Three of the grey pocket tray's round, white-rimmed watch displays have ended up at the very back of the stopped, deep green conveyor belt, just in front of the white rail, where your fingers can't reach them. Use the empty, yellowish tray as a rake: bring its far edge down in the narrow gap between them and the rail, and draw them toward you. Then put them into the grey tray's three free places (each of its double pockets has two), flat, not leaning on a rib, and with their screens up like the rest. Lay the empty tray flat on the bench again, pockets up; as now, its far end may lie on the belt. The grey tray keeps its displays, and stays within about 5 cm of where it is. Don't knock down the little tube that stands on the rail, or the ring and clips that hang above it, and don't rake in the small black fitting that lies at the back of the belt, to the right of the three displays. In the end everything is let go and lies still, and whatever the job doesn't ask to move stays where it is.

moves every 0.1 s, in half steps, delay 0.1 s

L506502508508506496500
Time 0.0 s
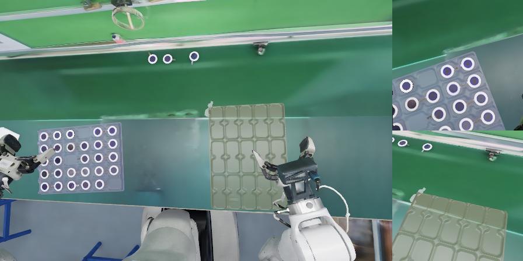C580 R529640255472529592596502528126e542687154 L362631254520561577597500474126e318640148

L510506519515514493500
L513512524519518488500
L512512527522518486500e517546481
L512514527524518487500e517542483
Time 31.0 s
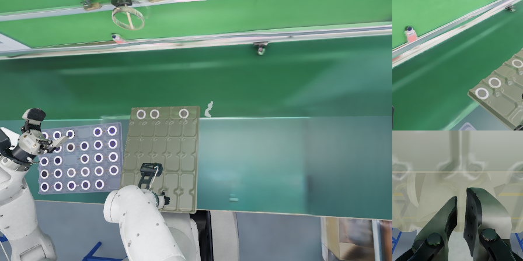C580 R440683201500599483600500501005e494571182 L370637269563511577577500436126e331663150

R568500511504502501495
R571508502504500501495e535480479
R575512499504500499495e531482477
R576512501
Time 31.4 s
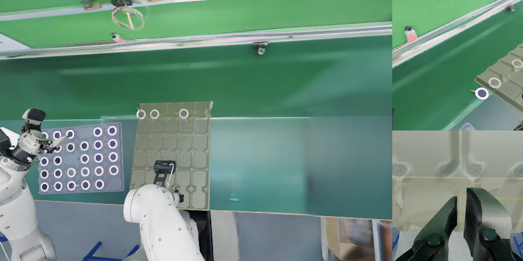C580 R452683203499599486600501501005e502568179 L370637269563511577577500436126e331663150

R573512503504502499495
R572512500
R572512500504500499495
R572512500
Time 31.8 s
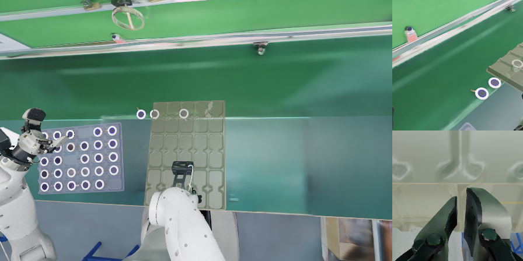C580 R467686204500599489600500501005e510566176 L370637269563511577577500436126e331663150

R570512499504502501495
R570514499
R573514498504502499495
R573514498
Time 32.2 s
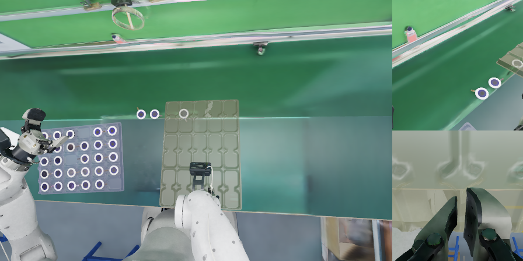C580 R481688204500600491600501502005e519565173 L370637269563511577577500436126e331663150

R571514497504502501495
R569516497504502501495
R568520494506502500495
R568522494506502500495
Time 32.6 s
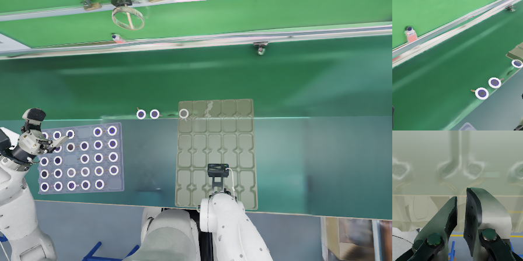C580 R495692203500600495600500502005e526565170 L370637269563511577577500436126e331663150

R568524492504502499495
R567526492506502500495
R565528489506502500495e543512487
R565530489506502502495e542514489
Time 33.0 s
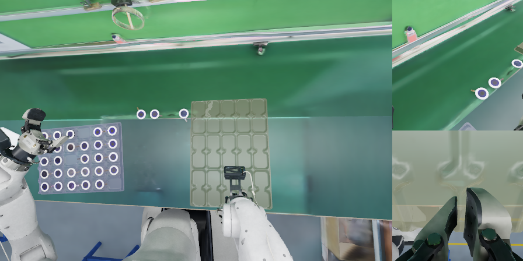C580 R509697202500600500600500502005e532566167 L370637269563511577577500436126e331663150

R561528490506502502495
R555524490504502499495
R541518493504502501495
R529520495
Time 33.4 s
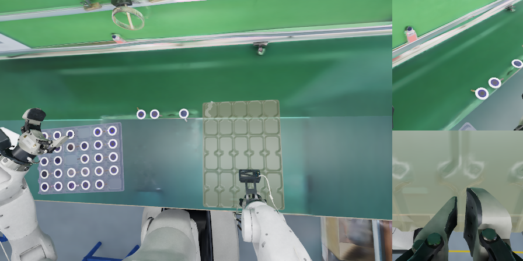C580 R520702201500600503600500502005e538568166 L370637269563511577577500436126e331663150

R523520495504502499495
R519520494
R513516492
R508510494
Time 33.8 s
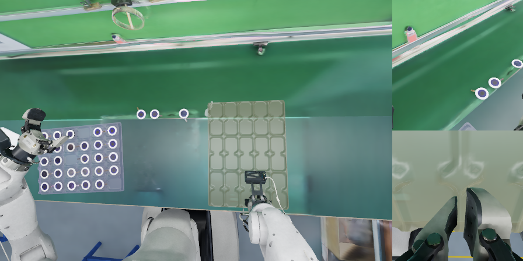C580 R524705200500600506600500502005e540570167 L370637269563511577577500436126e331663150

R505510498
R504512499
R505514498502500501495
R505514498
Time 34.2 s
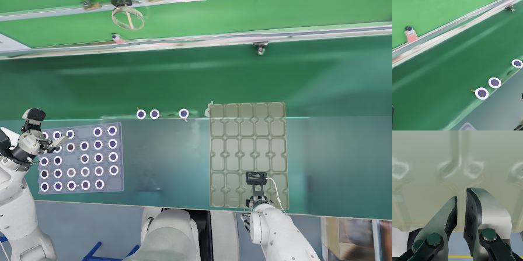C580 R525707199500600506600500502005e541571168 L370637269563511577577500436126e331663150

R503514497
R501508496
R501504496
hold
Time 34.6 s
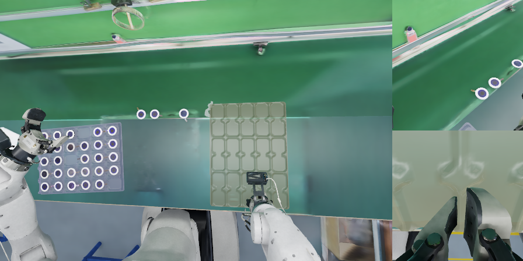C580 R526709199500600507600500502005e542572169 L370637269563511577577500436126e331663150

R503502499500502500533
R501502498500502500533
R501502498500500500526
R500502500500500500508
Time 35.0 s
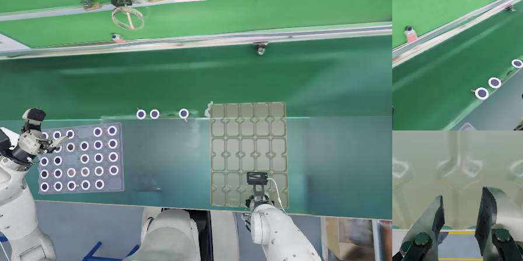C580 R526709199500600507600500501032e542572169 L370637269563511577577500436126e331663150

hold
hold
hold
R501482509500500500509
R502464518500500500509
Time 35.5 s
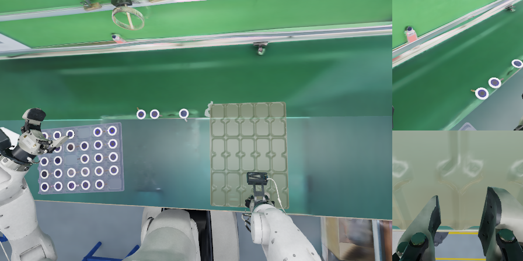C580 R526709198499600506600500501037e542572168 L370637269563511577577500436126e331663150

R505442534503500499523
R508432543504500499519
R512422551504498499536
R517416553503500499526
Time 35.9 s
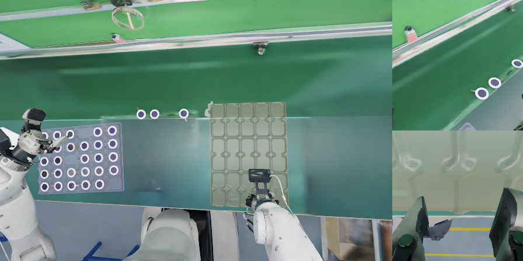C580 R526698203499600506600501501064e539567161 L370637269563511577577500436126e331663150

R519414555504500499540
R519414555504500499528
R517426546503500499533
R515438541503498497519
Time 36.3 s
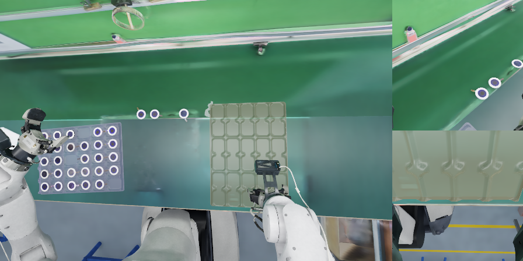C580 R530683212499600506600501501110e535563154 L370637269563511577577500436126e331663150

R508466524503498499511
R502486511e505500493
R499496502
hold
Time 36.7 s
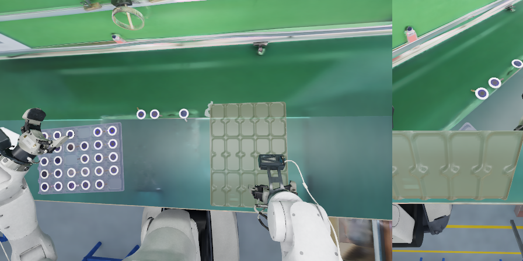C580 R531677216499600507600501501124e534562152 L370637269563511577577500436126e331663150

hold
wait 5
L518514502492498504500
L538526507487494508500
L557534507481494510492
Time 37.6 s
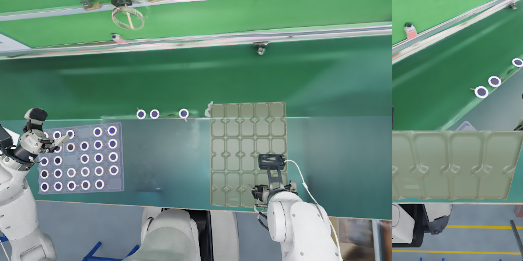C580 R531677216499600507600501502124e535562152 L372639270561515578579499438126e331663150

L561538507480492510492
L563540507480492510490
L566538506480494510494
L566536506480494510492
